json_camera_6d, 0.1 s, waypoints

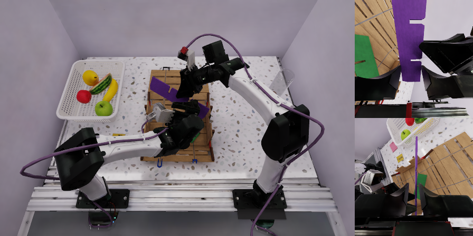R 12 -100 786, -82 15 55, 39 -54 74, 30. L 51 -40 797, 3 -69 72, 31 -68 -66, 61. Camera 850, 0 -50 -87
{"right": {"position": [0.012, -0.100, 0.786], "rotation": [-0.407, -0.828, -0.385, 0.394, -0.540, 0.744], "gripper": 0.030}, "left": {"position": [0.051, -0.040, 0.797], "rotation": [-0.952, -0.239, -0.194, 0.306, -0.683, -0.663], "gripper": 0.061}}

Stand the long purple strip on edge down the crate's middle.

{"right": {"position": [0.013, -0.099, 0.792], "rotation": [-0.420, -0.826, -0.375, 0.399, -0.540, 0.741], "gripper": 0.000}, "left": {"position": [0.051, -0.040, 0.797], "rotation": [-0.952, -0.238, -0.192, 0.305, -0.694, -0.652], "gripper": 0.049}}
